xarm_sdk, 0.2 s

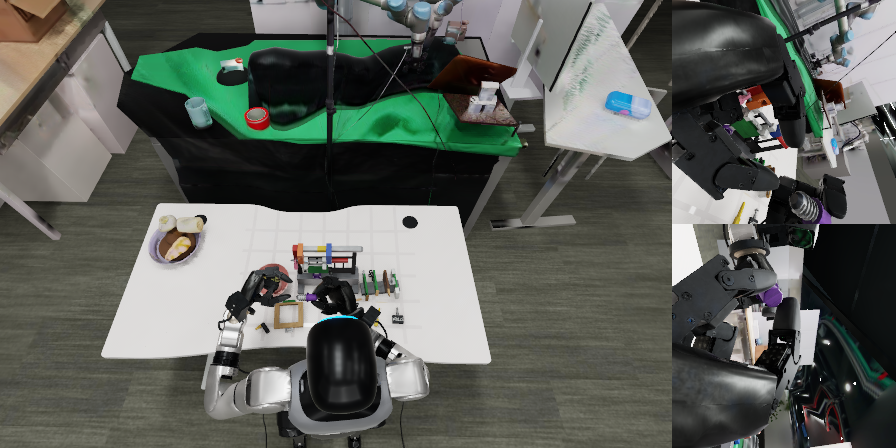R 223 45 282, -23 85 47, 86 -4 51, 16, tips -8 76 126, 1 101 124, -44 50 62. L 260 114 268, -16 -99 -6, -88 17 -45, 29, tips -15 -68 126, -14 -107 125, -52 -47 58. Camera -146 11 1138, 57 -3 -82, -7 -100 -1
right.set_servo_cartesian([222.8, 45.2, 282.2, 47.4, -46.5, -131.1])
right.set_gripper_position(131)
right.move_thumb(-8.1, 76.0, 126.0)
right.move_index(1.4, 101.1, 124.2)
right.move_middle(-43.7, 50.4, 62.0)
left.set_servo_cartesian([259.5, 114.2, 267.8, -97.5, -63.2, 177.5])
left.set_gripper_position(243)
left.move_thumb(-14.9, -68.3, 126.1)
left.move_index(-14.1, -106.5, 125.0)
left.move_middle(-51.6, -47.3, 58.4)

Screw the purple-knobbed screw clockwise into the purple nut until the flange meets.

right.set_servo_cartesian([221.5, 48.2, 284.1, 52.4, -46.2, -134.7])
right.set_gripper_position(0)
right.move_index(1.3, 101.3, 124.3)
left.set_servo_cartesian([275.1, 110.3, 266.9, -120.7, -65.6, 198.5])
left.set_gripper_position(290)
left.move_thumb(-14.8, -68.7, 126.0)
left.move_index(-13.9, -105.9, 124.8)
